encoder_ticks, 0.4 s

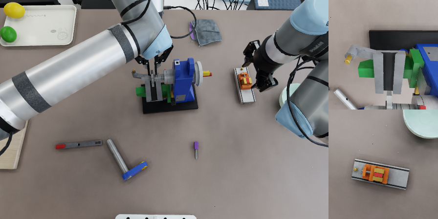R joints 49 -66 105 -92 115 127, 541 -299 180, 11 -1 -99, -96 -28 -10, 73. L joints -47 -166 -47 -64 -145 -39, 553 12 193, -52 -4 -85, 9 -100 -1, 18. Camera 211 -16 774, 34 -2 -94, 0 -100 1
2607,1295,3245,999,3357,3494,73,1514,164,1510,1319,399,1600,18

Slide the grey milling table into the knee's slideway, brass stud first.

2602,1284,3179,1062,3378,3199,72,1514,164,1510,1319,399,1600,19
